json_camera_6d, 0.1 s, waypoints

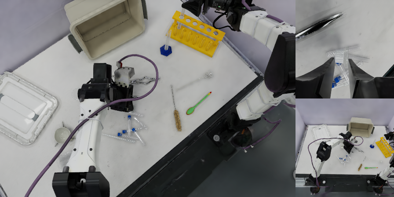R 150 -369 710, -86 -41 31, -49 84 -24, 41. L -75 31 749, 43 4 90, 89 16 -43, 21. Camera 791, -1 -24 -97
{"right": {"position": [0.150, -0.369, 0.710], "rotation": [0.164, 0.355, 0.920, -0.486, 0.841, -0.237], "gripper": 0.041}, "left": {"position": [-0.075, 0.031, 0.749], "rotation": [0.160, -0.987, -0.031, 0.891, 0.157, -0.426], "gripper": 0.021}}

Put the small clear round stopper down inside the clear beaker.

{"right": {"position": [0.149, -0.373, 0.693], "rotation": [0.156, 0.319, 0.935, -0.486, 0.849, -0.209], "gripper": 0.042}, "left": {"position": [-0.069, 0.021, 0.727], "rotation": [0.152, -0.986, -0.068, 0.885, 0.166, -0.435], "gripper": 0.007}}
